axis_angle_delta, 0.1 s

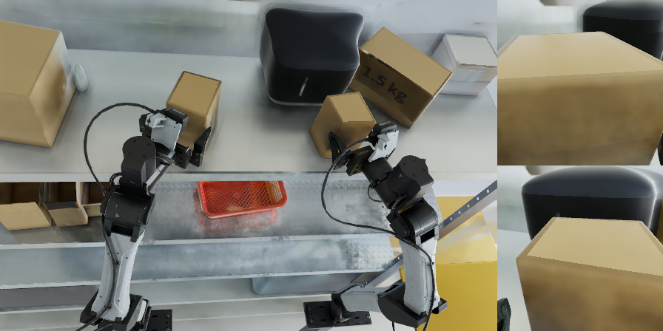R 282 -198 905, 94 33 -3, 33 -94 1, 98. L 301 175 904, 85 -52 -5, -52 -85 1, 98. Camera -257 200 1647, 51 -17 -84, -9 -98 15

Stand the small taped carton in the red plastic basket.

right position: 1.2 -0.1 0.3; rotation: 0.03 -0.20 -0.98 2.7
left position: 1.7 -0.2 0.7; rotation: -0.06 -0.30 0.95 6.9
